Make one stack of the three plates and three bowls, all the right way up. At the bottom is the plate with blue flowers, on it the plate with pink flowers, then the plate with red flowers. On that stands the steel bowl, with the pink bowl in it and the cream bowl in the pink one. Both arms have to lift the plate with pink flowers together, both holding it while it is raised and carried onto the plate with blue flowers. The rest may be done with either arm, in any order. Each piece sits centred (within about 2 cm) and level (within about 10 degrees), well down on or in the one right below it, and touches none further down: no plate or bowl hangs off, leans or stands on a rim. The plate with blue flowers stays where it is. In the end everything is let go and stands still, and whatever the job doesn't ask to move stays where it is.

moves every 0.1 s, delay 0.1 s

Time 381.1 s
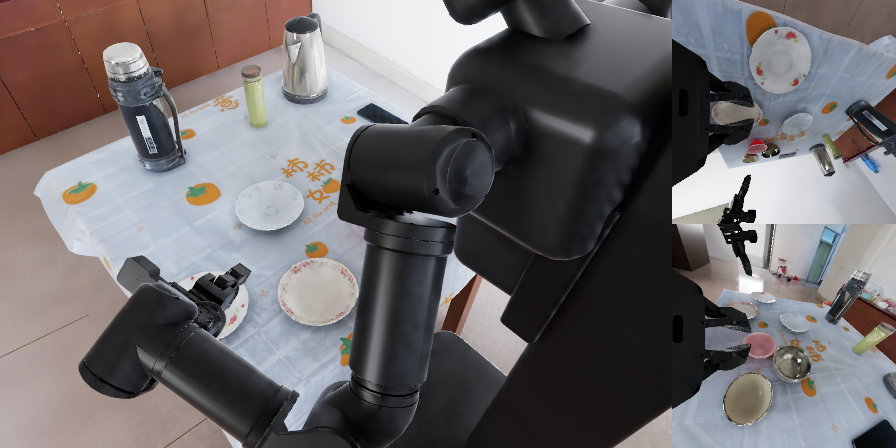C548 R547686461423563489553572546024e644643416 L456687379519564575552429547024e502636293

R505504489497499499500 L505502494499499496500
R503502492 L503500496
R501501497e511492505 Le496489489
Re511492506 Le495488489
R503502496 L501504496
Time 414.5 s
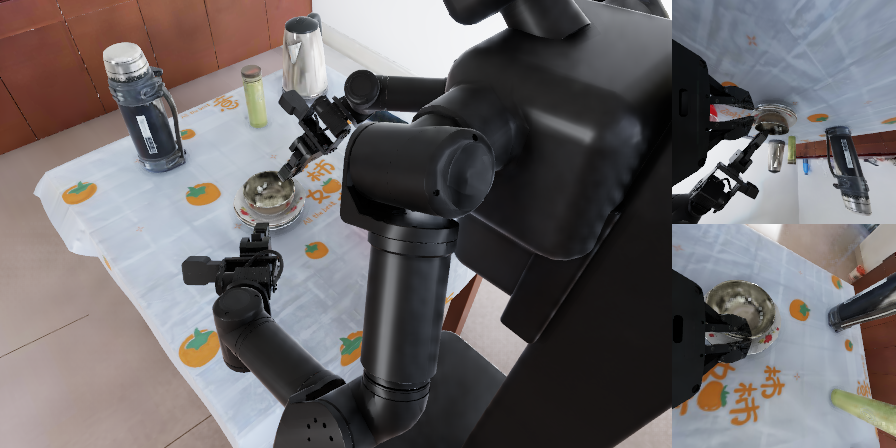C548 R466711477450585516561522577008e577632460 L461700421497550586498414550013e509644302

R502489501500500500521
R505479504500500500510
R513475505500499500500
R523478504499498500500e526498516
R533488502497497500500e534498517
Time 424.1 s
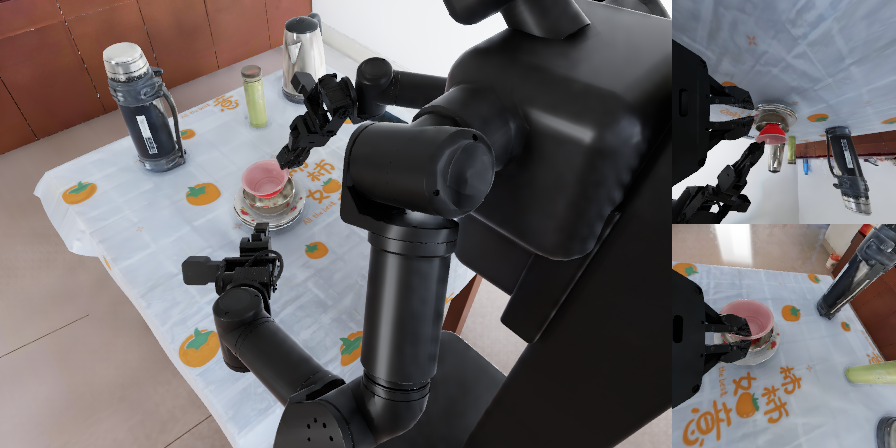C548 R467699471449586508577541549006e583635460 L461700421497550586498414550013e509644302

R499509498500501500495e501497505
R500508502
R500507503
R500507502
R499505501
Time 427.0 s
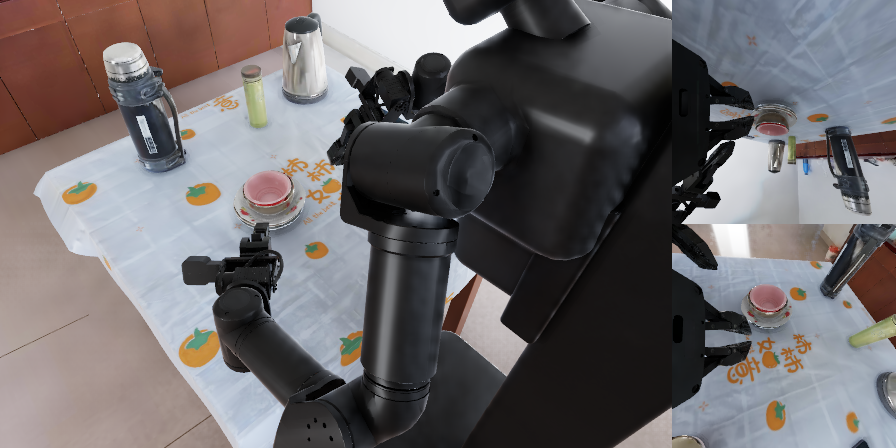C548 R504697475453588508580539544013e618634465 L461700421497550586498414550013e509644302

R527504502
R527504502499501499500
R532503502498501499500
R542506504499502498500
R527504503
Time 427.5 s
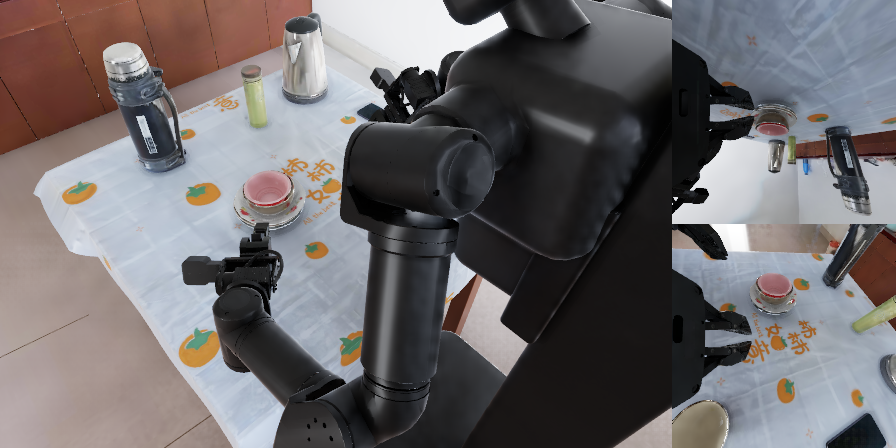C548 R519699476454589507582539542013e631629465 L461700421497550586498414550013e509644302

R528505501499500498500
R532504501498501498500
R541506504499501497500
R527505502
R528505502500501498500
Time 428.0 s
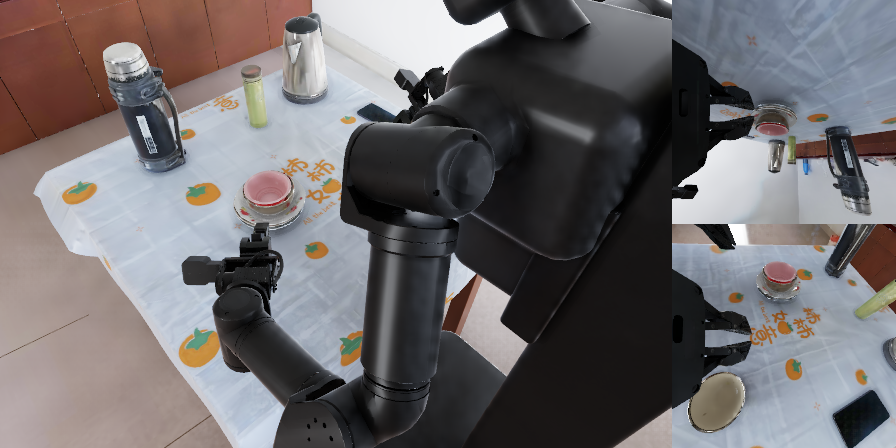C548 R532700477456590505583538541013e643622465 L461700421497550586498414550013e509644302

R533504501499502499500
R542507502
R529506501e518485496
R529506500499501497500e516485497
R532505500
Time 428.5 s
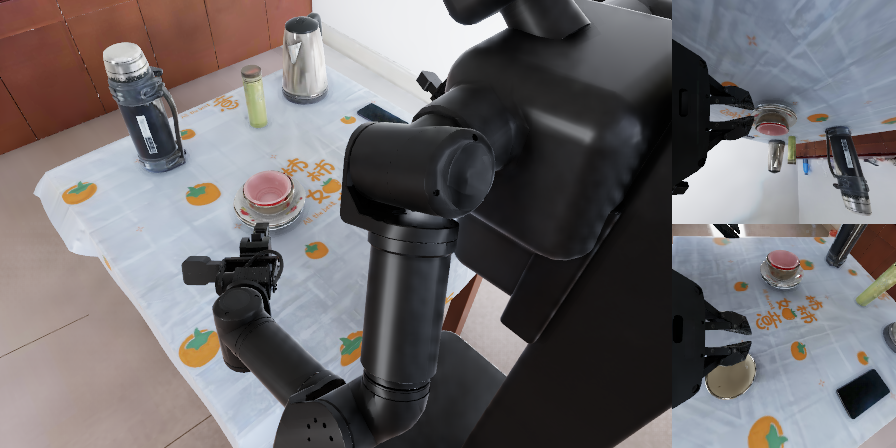C548 R544702478457590505584538538013e651613465 L461700421497550586498414550013e509644302

R540507502498501498500
R529506501
R529507501499500497500
R532507500499501498500
R538509502499501497500
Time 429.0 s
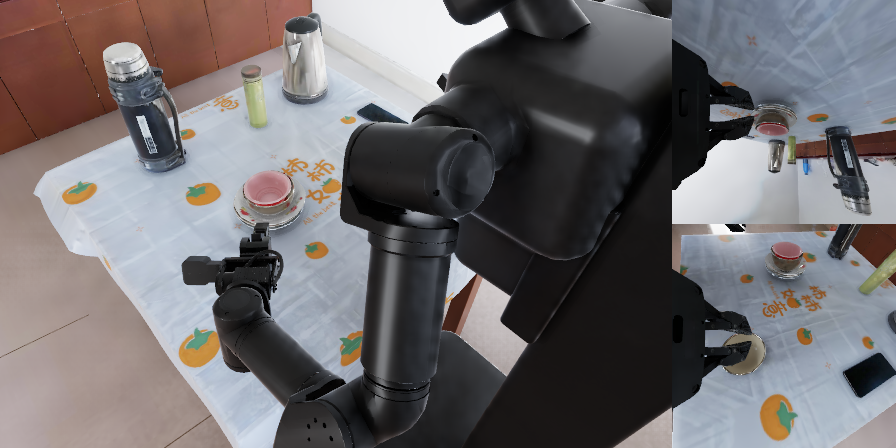C548 R559704479458591504585538536013e657601466 L461700421497550586498414550013e509644302

R529508499499500497500
R523509500
R519509500
R519509500
R516508500
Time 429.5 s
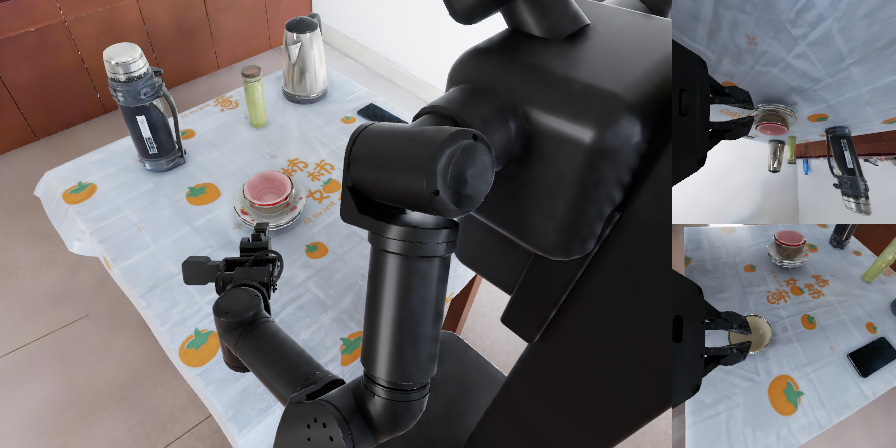C548 R569708479459591503586537535013e659591468 L461700421497550586498414550013e509644302

R513507500
R511506500499501499500
R510505501
R509504501
R509504501
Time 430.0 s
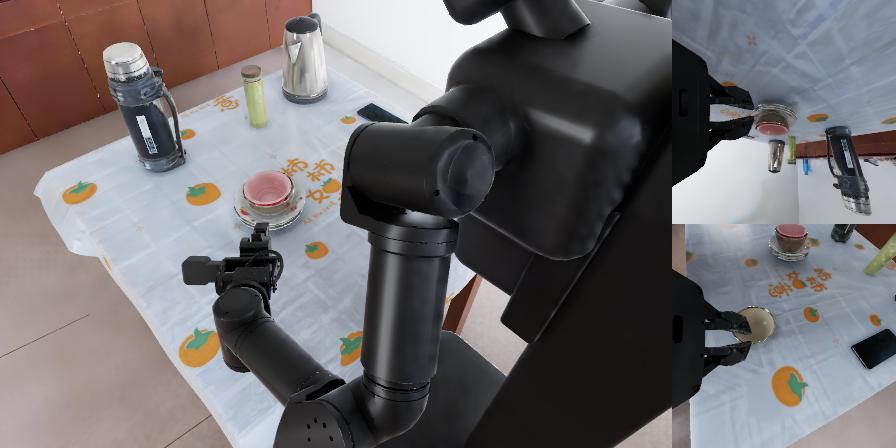C548 R574711480460591503586537534013e658589469 L461700421497550586498414550013e509644302

R508504500
R506503501
R503502500
hold
hold
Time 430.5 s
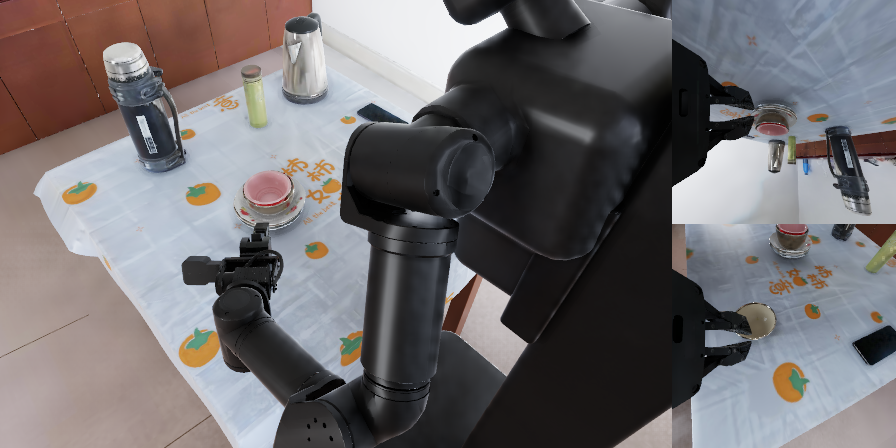C548 R575711480460592503586537535013e659590468 L461700421497550586498414550013e509644302

hold
R499506501500500499515
R497510501500500499515
R492509502500501501512
R492507503501501501505
R494507502
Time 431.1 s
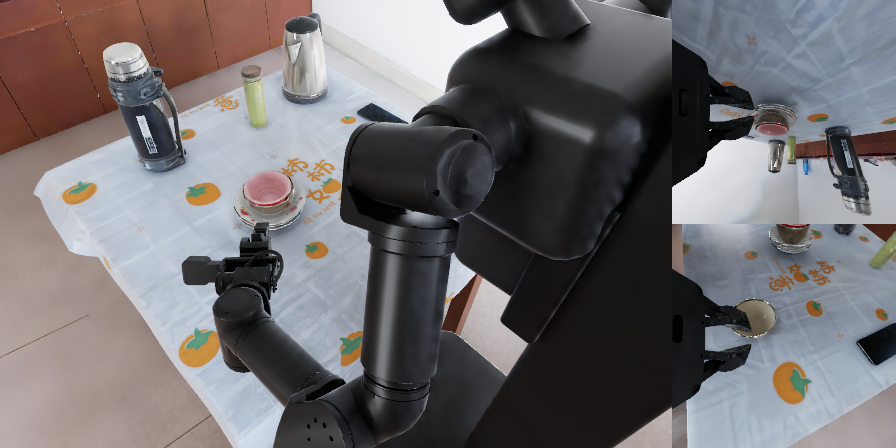C548 R574716480461592503587536535027e659596466 L461700421497550586498414550013e509644302

R495506500
R496506501
R496506501
R496504501
R497501501
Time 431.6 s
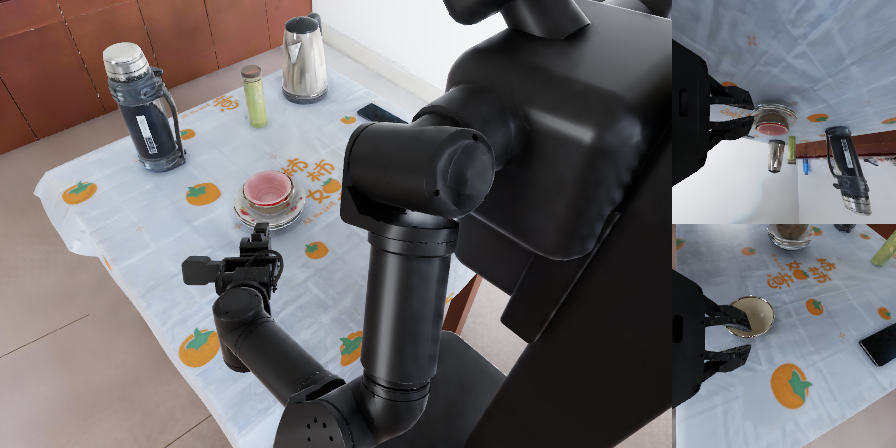C548 R573719480461592503587536534027e660600464 L461700421497550586498414550013e509644302

hold
hold
hold
R499500500500499500472
R500500500500499500472
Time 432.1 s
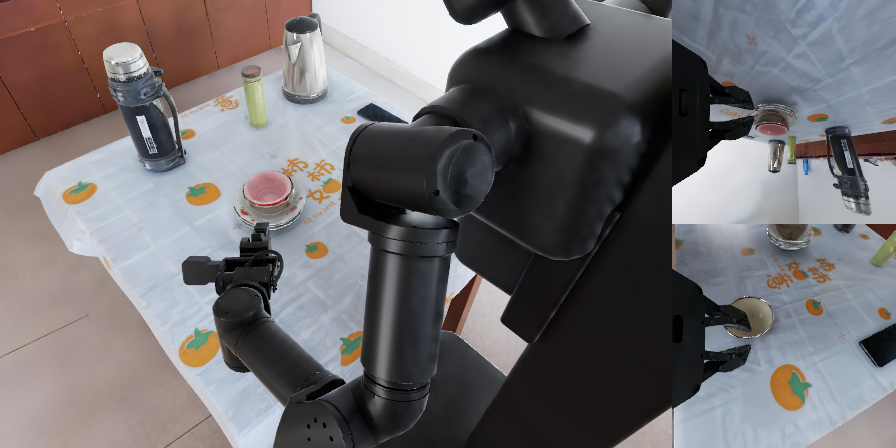C548 R573719480461592503587536535013e659601464 L461700421497550586498414550013e509644302

R500500500500500500480
hold
hold
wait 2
R500490500
R500480500
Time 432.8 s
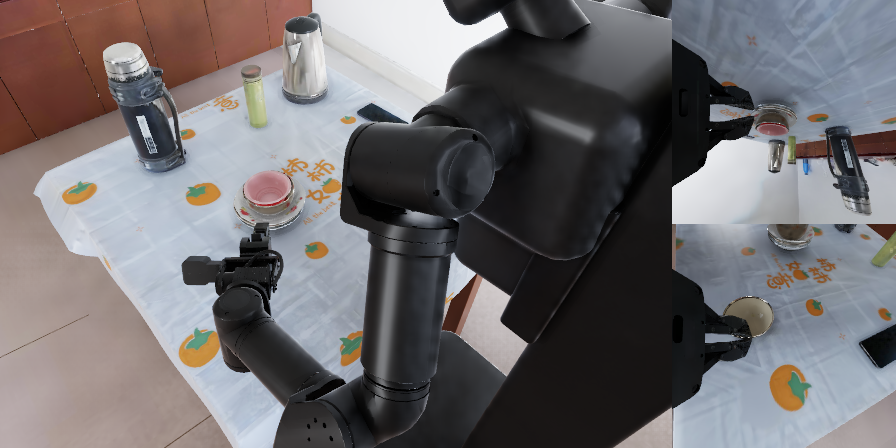C548 R572716480460592503587536534002e659599465 L461700421497550586498414550013e509644302

R493473501
R487472499
R489482499
R495493501
hold
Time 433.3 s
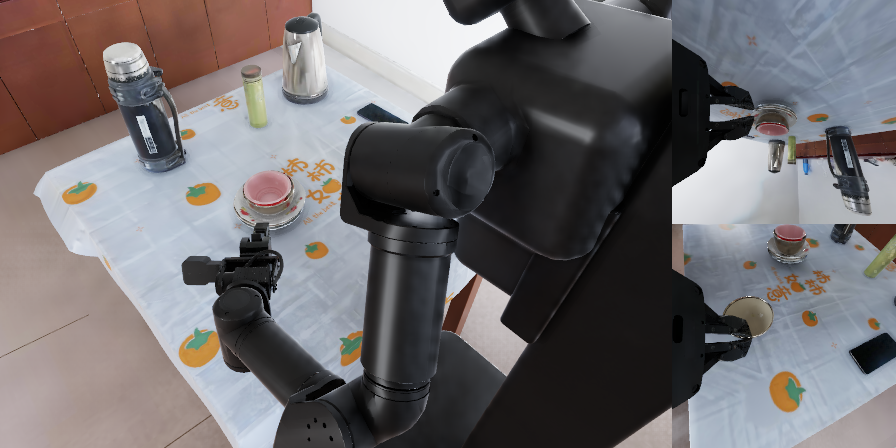C548 R569708480461592503587536535002e659594467 L461700421497550586498414550013e509644302

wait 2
R488491500
R477483499
R464481498
R460484498500500503499
R459485498500500504499
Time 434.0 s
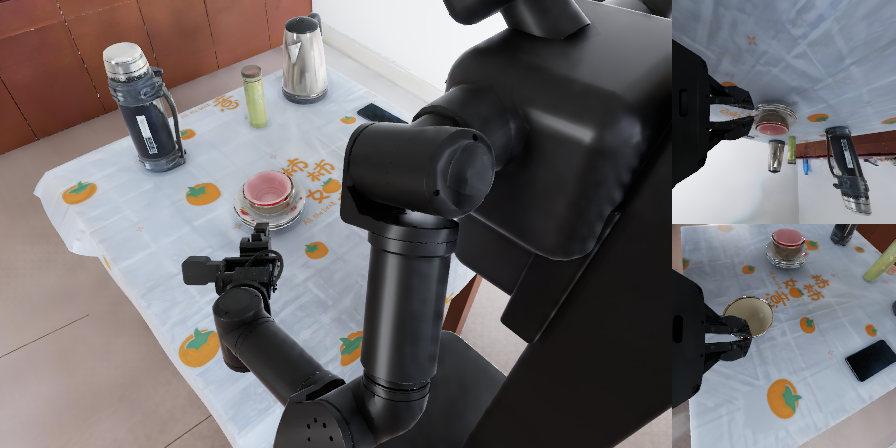C548 R558702479462592503587535535002e656602466 L461700421497550586498414550013e509644302

R460487498
R459488498
R457488497
R457488498
R457488497
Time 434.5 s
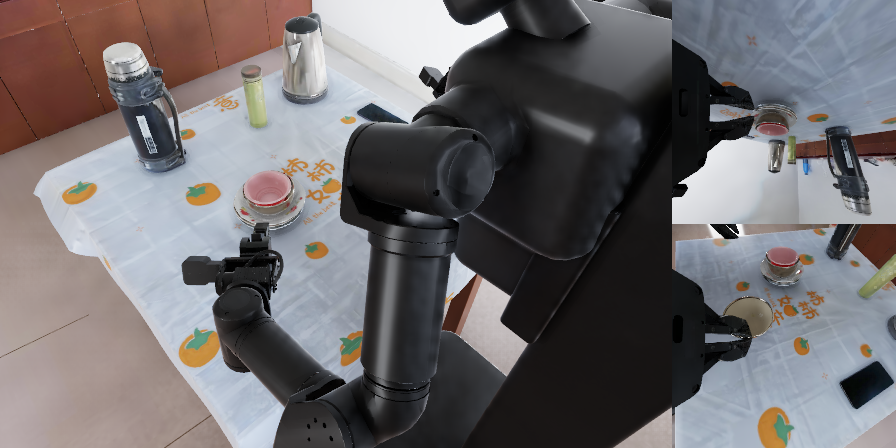C548 R540698477461592503587535535002e646618465 L461700421497550586498414550013e509644302

R457488497500500503499
R458489497
R460490497
R459490496
R458489496501500502499
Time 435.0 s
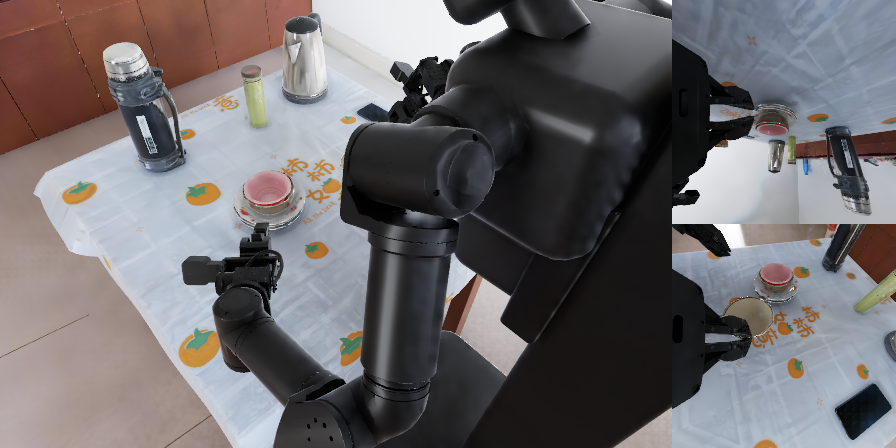C548 R522694476460591504586537535002e631629465 L461700421497550586498414550013e509644302

R458490496
R459490496
R459491497
R459491497
R459492497501500502499
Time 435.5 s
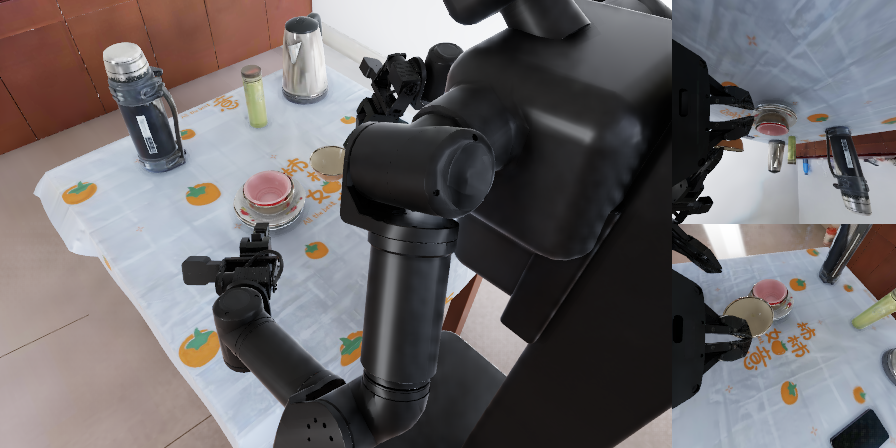C548 R505691474459591504586537535002e615634465 L461700421497550586498414550013e509644302

R459493497
R460495496
R459495496
R459497496
R459499496
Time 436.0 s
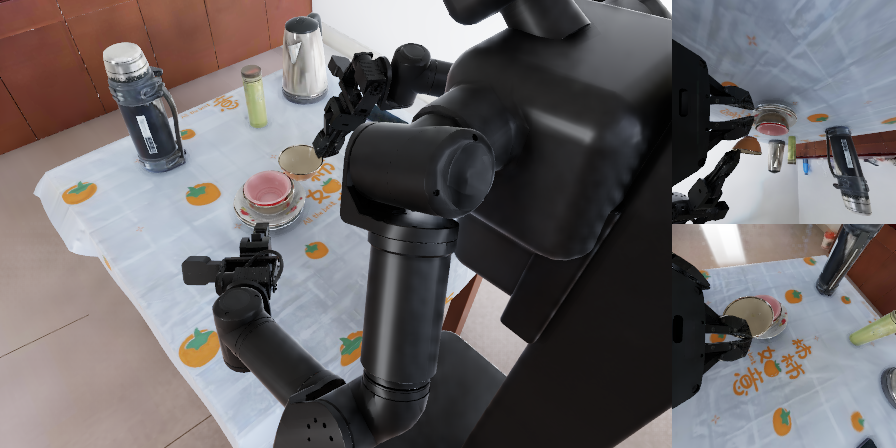C548 R484690473458591505586537535002e596635464 L461700421497550586498414550013e509644302

R460500496500499502499
R465507496
R474514497
R481517496
R484513497
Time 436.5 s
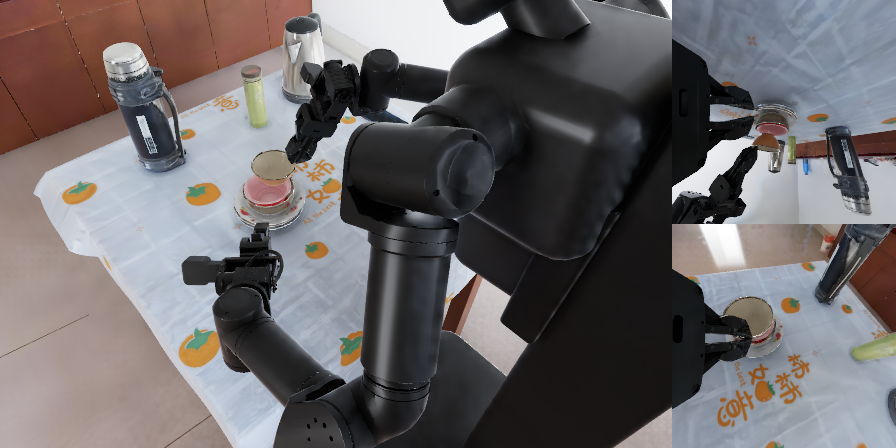C548 R472695472457590505585539535002e585634463 L461700421497550586498414550013e509644302

R489507497e491494503
R494507498e497495505
R499508501
R501510503
R500509501
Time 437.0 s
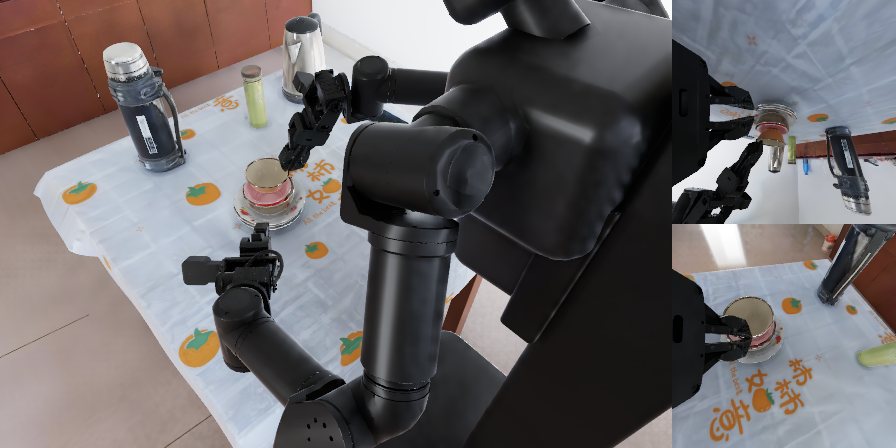C548 R469699471457590505585539536002e581632462 L461700421497550586498414550013e509644302

R500509500
R499508498
R500508498
R500506498e501497504
R500503498e501497504
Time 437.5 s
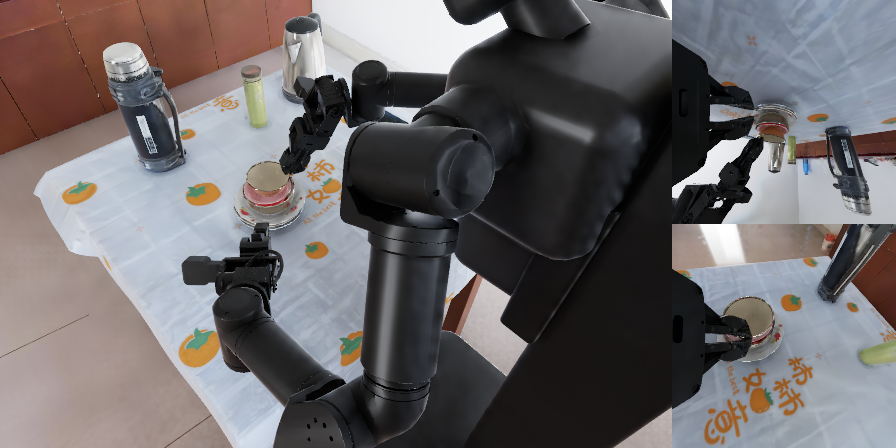C548 R469703470457590504585539535002e581632462 L461700421497550586498414550013e509644302

R500500502
R499499503
hold
hold
hold
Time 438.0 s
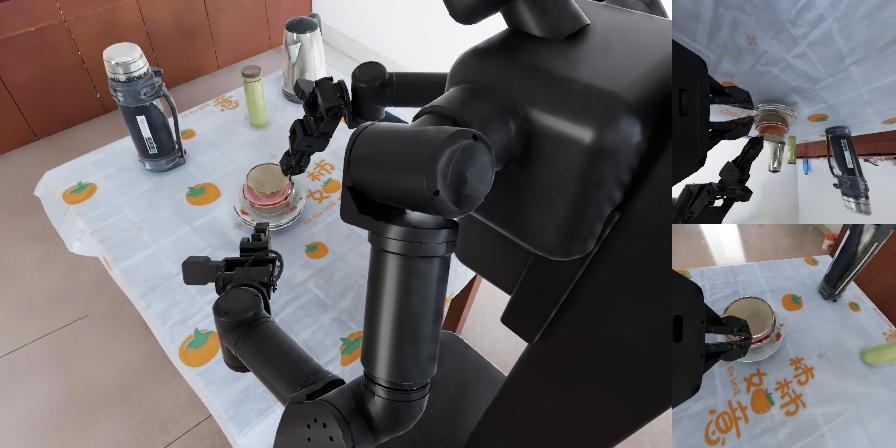C548 R469703471457590505585539536002e581631463 L461700421497550586498414550013e509644302

hold
R502500501501500500527
R505499502501500500527
R507493502500500500523
R509489502499501500510
R510479503
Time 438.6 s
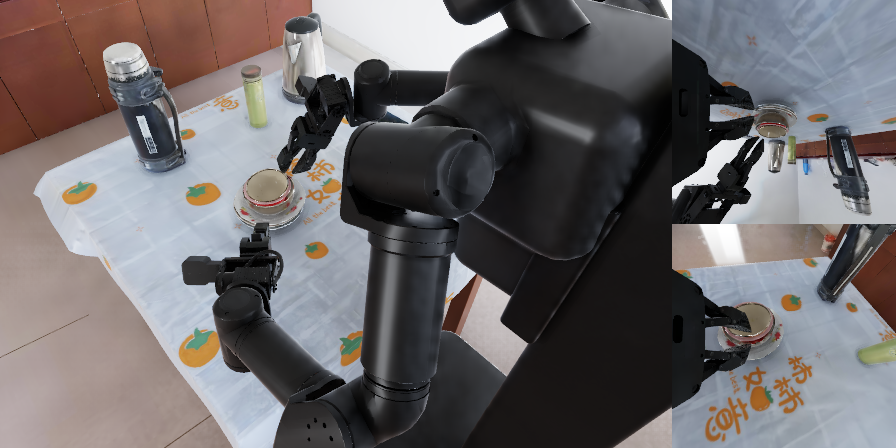C548 R471698472456590505585539536027e585631465 L461700421497550586498414550013e509644302

R512474504
R522470509
R531470513
R523484510
R510496504
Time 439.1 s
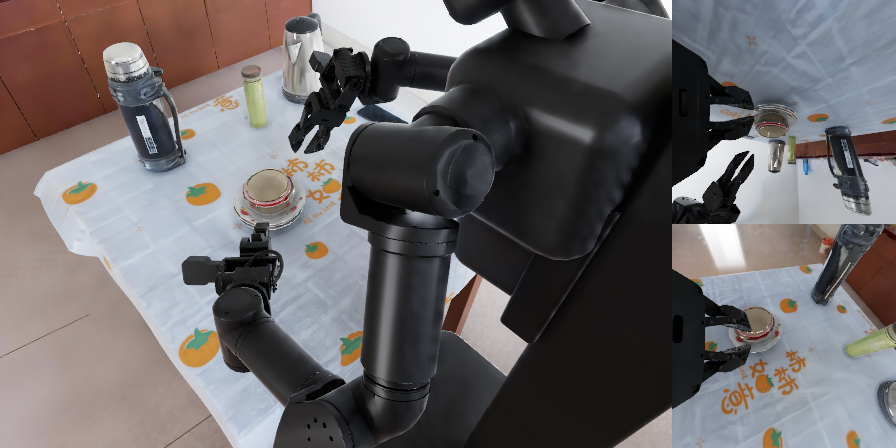C548 R480686476456589506585540535027e592630469 L461700421497550586498414550013e509644302

R503502498
R502502499
R502502499
R502502499
R502502499
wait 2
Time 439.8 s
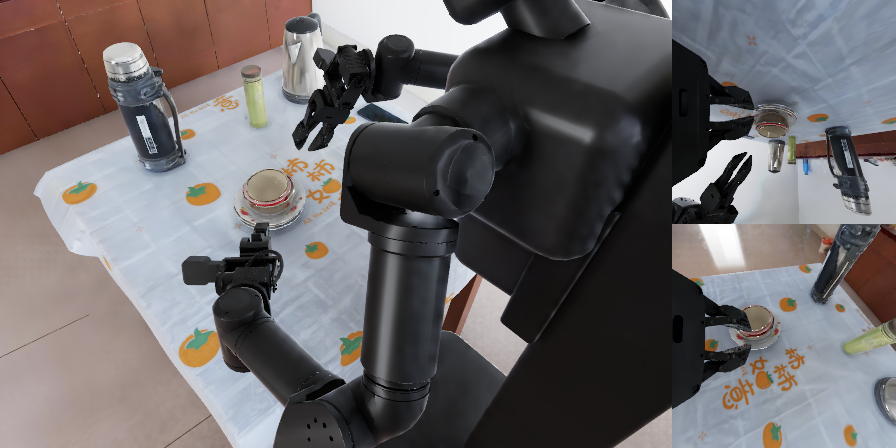C548 R480686476456590505585539535027e592630469 L461700421497550586498414550013e509644302

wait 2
R489509495502496497491
R478517492503493494491
R479511492502494497493
R481508495502495498500
R484513498503494496500
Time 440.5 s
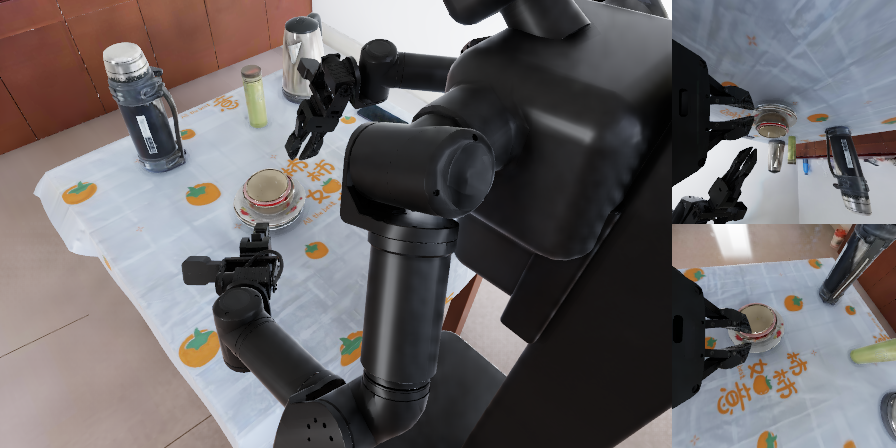C548 R475693473462592505584533543020e583628468 L461700421497550586498414550013e509644302

R483513495502494496500
R485509497502496497500
R490505499502497498500
R492504499501497499500
R493505500501497499500
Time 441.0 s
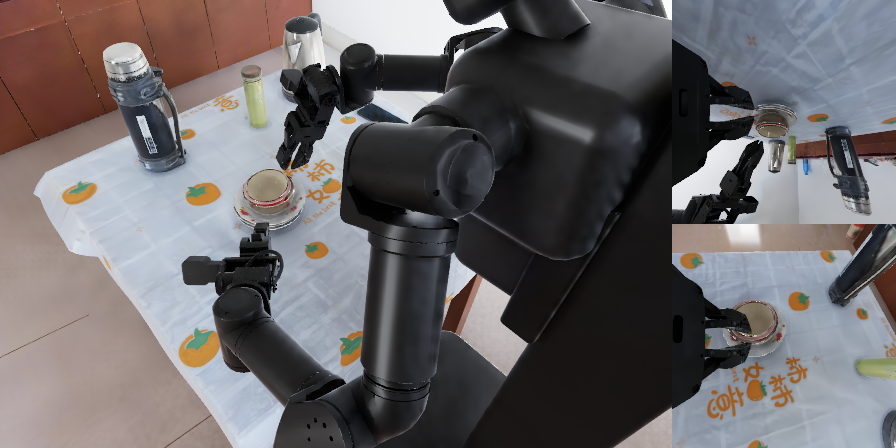C548 R470699472467594505582527550020e573624466 L461700421497550586498414550013e509644302

R494506500502497498500e488489502
R494504500502497498500e488489502
R494503503502498499500
R494504501501498499500
R495504499
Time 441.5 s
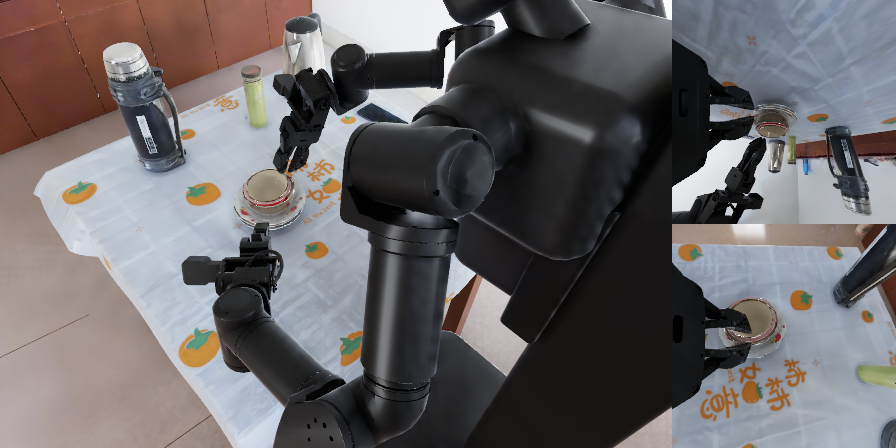C548 R468703472470595505581523554020e569621466 L461700421497550586498414550013e509644302

R496500500
R497499500
R498499500
R498499500
R498498500
R498498500
R498499500
hold
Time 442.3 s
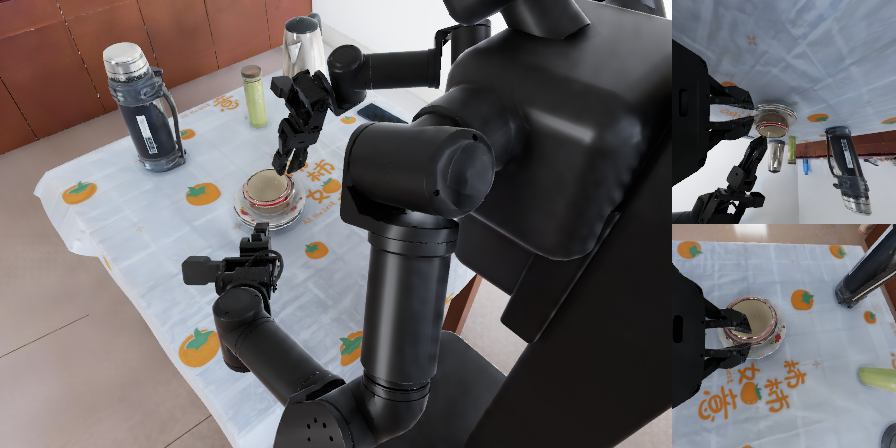C548 R467702472470595505581523555020e567621465 L461700421497550586498414550013e509644302

hold
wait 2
R500502500
R500505500
R500504500
R500502499
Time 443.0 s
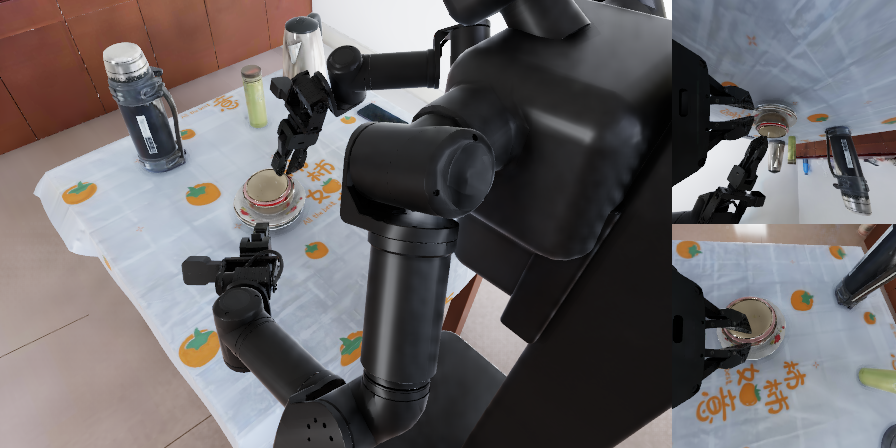C548 R467704472470595505580523555020e567620465 L461700421497550586498414550013e509644302

hold
hold
hold
hold
R500501500500500499480
R500502500500500499480
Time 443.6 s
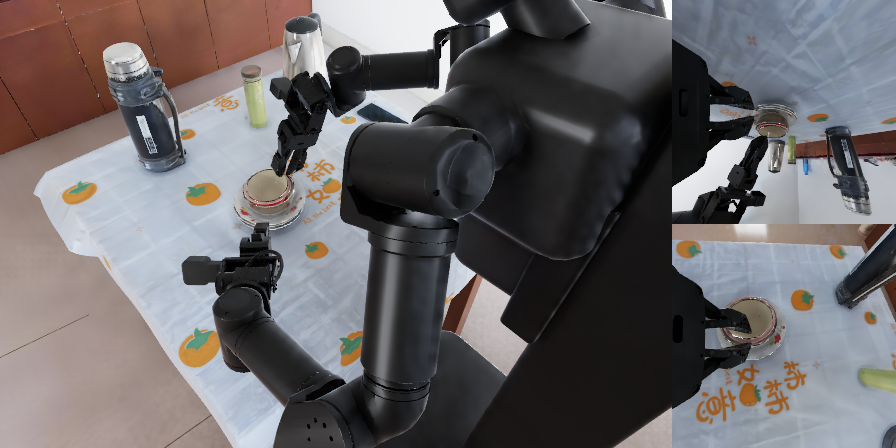C548 R467704472470595505581522555008e567621465 L461700421497550586498414550013e509644302

R500501500497499503487
R501502500494499505500
R504504503493501505500
R503505503494501504500
R503505502497501502499
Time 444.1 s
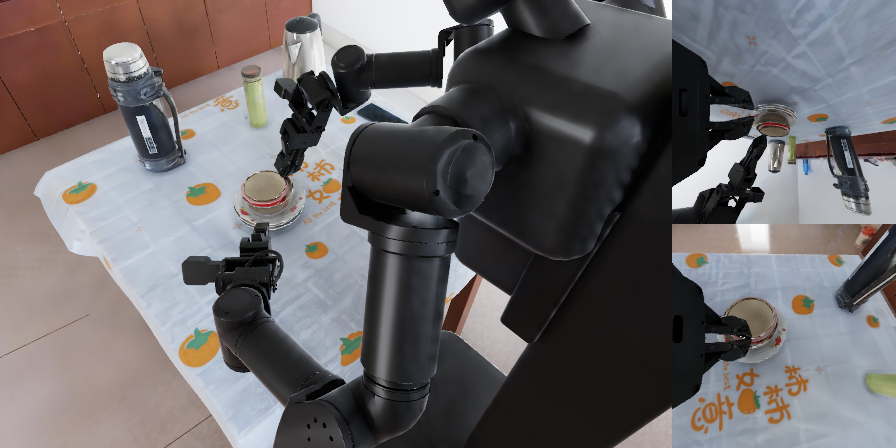C548 R466704471463593497578533553002e569621466 L461700421497550586498414550013e509644302

R503503501
R503503501e501497503
R503503501e500496503
R503502502
R503502502
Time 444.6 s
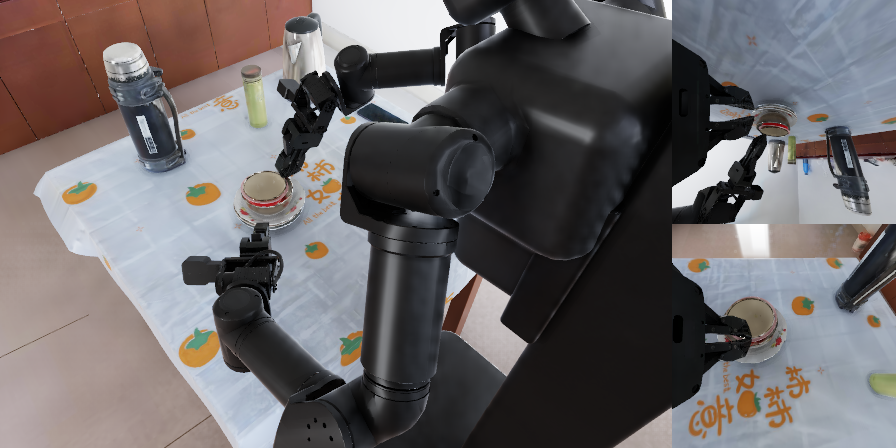C548 R467704471462592496578534553002e570620467 L461700421497550586498414550013e509644302

R502502502
R502502501
R502502501
R501500501500500499523
R501499500500500499523
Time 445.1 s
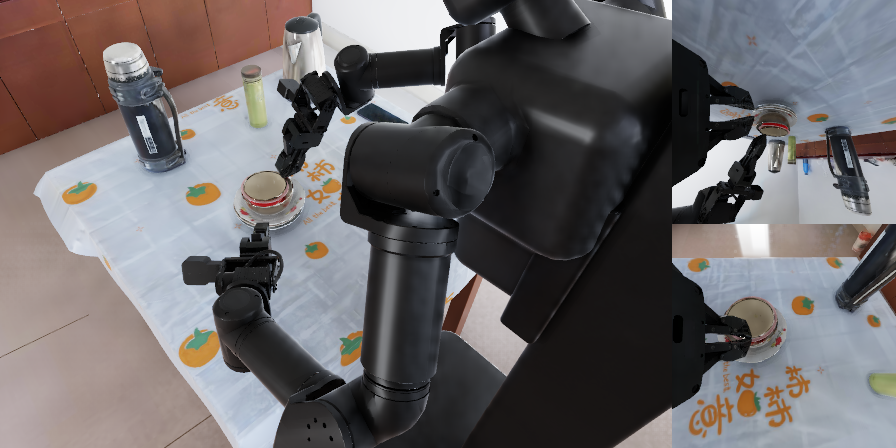C548 R467705472463593497578533552004e571620468 L461700421497550586498414550013e509644302

R501492500500500500519
R502485499500500501508
R506475501
R509469501
R510465501
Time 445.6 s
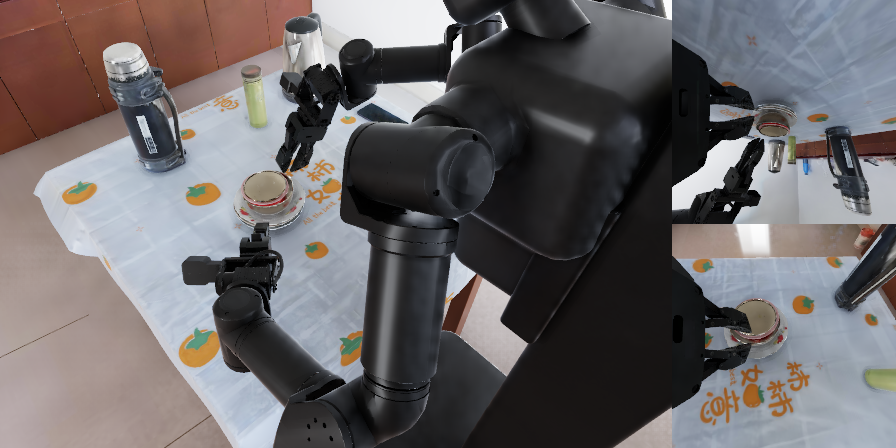C548 R471695472464593497579532553022e575620471 L461700421497550586498414550013e509644302

R511464501
R506477500
R500491501
R499498499
R499498498
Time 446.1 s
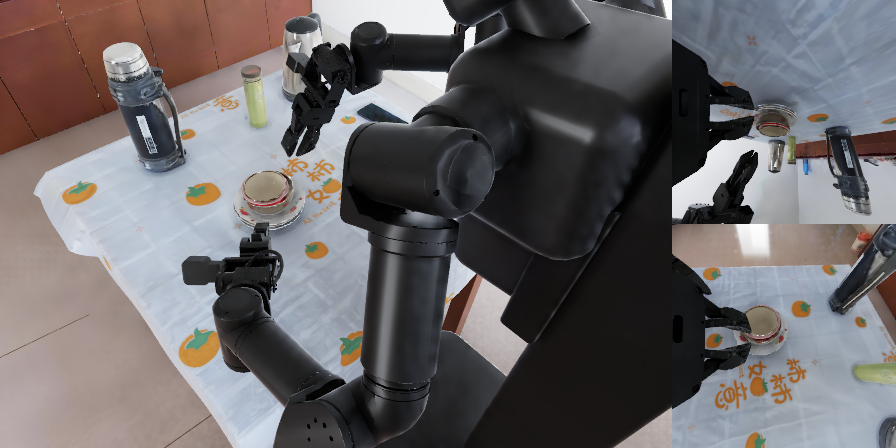C548 R474688472463593497578533553022e580619474 L461700421497550586498414550013e509644302

R499498498
R498498498
R498499499
hold
hold
hold
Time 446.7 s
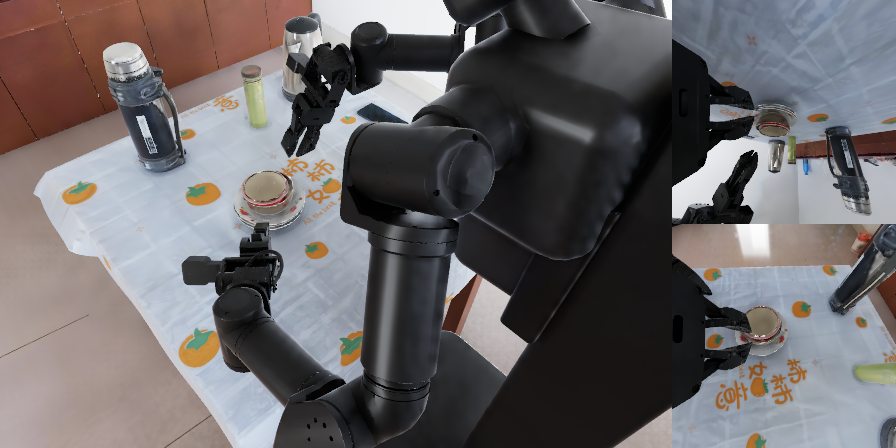C548 R474688472463593497578533552022e580619474 L461700421497550586498414550013e509644302

hold
hold
hold
hold
hold
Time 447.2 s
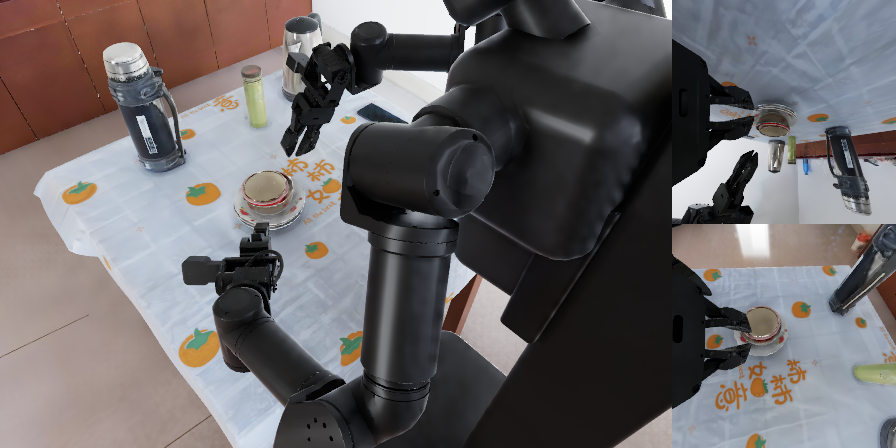C548 R474688472463593497578533552022e580619474 L461700421497550586498414550013e509644302

hold
hold
hold
hold
hold
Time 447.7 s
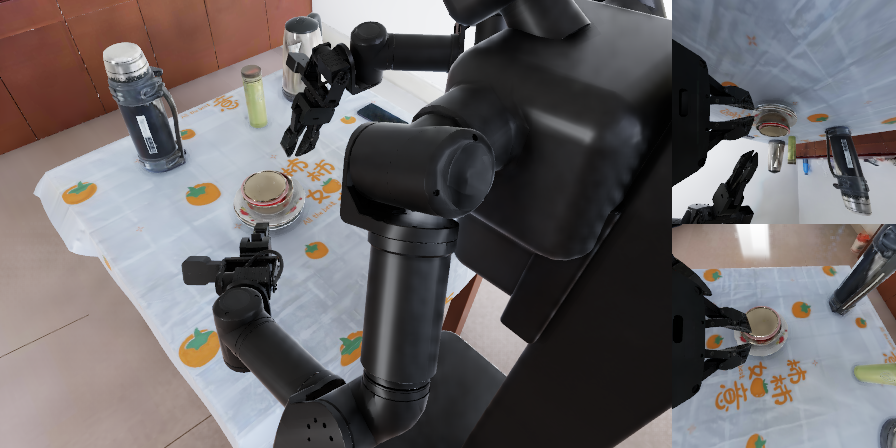C548 R474688472463593497578533552022e580619474 L461700421497550586498414550013e509644302

done
